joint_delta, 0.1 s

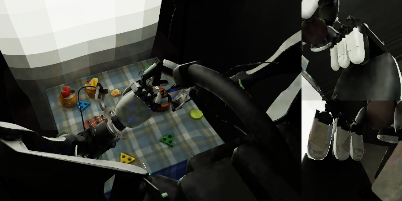R joints -47 -58 56 -4 67 -11, 360 -24 188, -38 92 10, -87 -33 -37, 43, tips 40 108 71, 45 43 84, 26 79 3, 39 82 -12, 57 74 -22. L joints 47 -68 59 41 -85 101, 356 -21 189, 47 -78 -41, -33 -59 74, 43, tips 23 -106 82, 23 -42 88, 19 -76 14, 35 -75 4, 52 -75 -7. Camera -245 248 857, 62 -29 -73, -42 -91 0

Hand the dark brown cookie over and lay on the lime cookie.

R500501500499499500493i500500500 L500500500500500500520t500499500i500500500
